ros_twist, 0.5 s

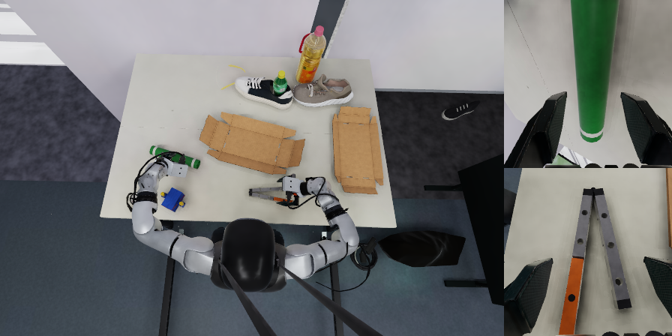R 251 -104 46, 0 77 -64, 100 0 -1, 81. L 352 326 57, 56 -4 -83, -80 23 -55, 50. Camera 14 4 1000, 33 0 -95, 6 -100 2

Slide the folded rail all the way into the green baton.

right_twist: {linear: {x: -0.001, y: 0.001, z: -0.039}, angular: {x: 0.00, y: 0.02, z: -0.02}}
right_gripper: {position: 0.082}
left_twist: {linear: {x: 0.025, y: 0.008, z: -0.035}, angular: {x: 0.00, y: -0.01, z: 0.03}}
left_gripper: {position: 0.050}
